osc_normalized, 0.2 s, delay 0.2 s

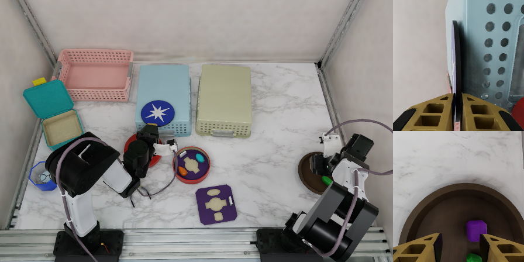R 241 -441 68, 50 -8 -86, 0 -100 10, 35. L 366 124 97, 96 -19 -19, -18 4 -98, 5. Camera -170 -2 969, 51 -2 -86, -1 -100 1

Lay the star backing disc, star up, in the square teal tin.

[0.000, 0.000, 0.000, 0.000, 0.000, 0.000, 0.27, -0.002, 0.003, 0.103, -0.039, -0.060, -0.002, 1.00]
